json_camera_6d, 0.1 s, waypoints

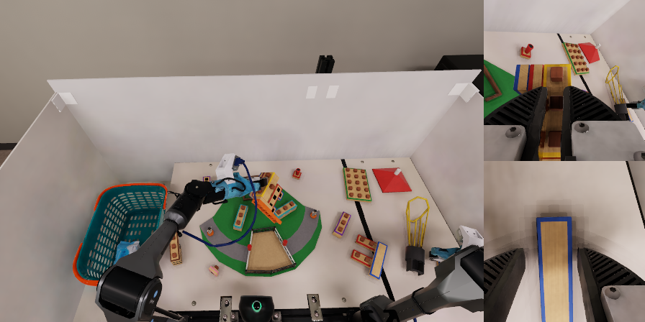R 685 340 848, 9 41 91, 94 26 -21, 49. L 62 64 795, 78 -11 62, 62 -4 -79, 13. Camera 905, -1 -63 -78
{"right": {"position": [0.685, 0.340, 0.848], "rotation": [0.325, -0.873, 0.363, 0.942, 0.262, -0.212], "gripper": 0.049}, "left": {"position": [0.062, 0.064, 0.795], "rotation": [-0.113, -0.993, -0.036, 0.618, -0.042, -0.785], "gripper": 0.013}}

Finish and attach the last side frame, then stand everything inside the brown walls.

{"right": {"position": [0.689, 0.341, 0.850], "rotation": [0.322, -0.878, 0.356, 0.941, 0.254, -0.224], "gripper": 0.050}, "left": {"position": [0.062, 0.064, 0.795], "rotation": [-0.117, -0.993, -0.033, 0.614, -0.046, -0.788], "gripper": 0.000}}
